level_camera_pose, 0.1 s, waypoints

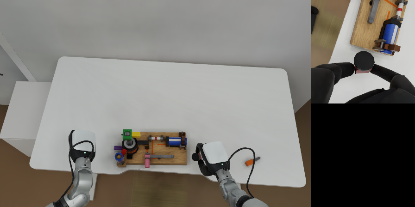R 174 1081 312, -30 90 30, -25 -38 89, 24, tips -11 91 190, -11 131 193, -17 98 120, -37 101 116, -58 103 121. L -281 1024 337, -37 86 34, 17 -30 94, 34, tips -6 79 199, -5 128 203, 5 92 124, 26 97 121, 46 101 126. Camera 1193, 0 89 45, 100 0 0
R544770328470590530475462589024t500500500i500500500m500500500r500500500l500500500 L430756334463586534517470594034t500500500i500500500m500500500r500500500l500500500

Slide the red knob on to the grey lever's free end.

R537772327450583524491467594000 L430756334463586534517470594039i500498499
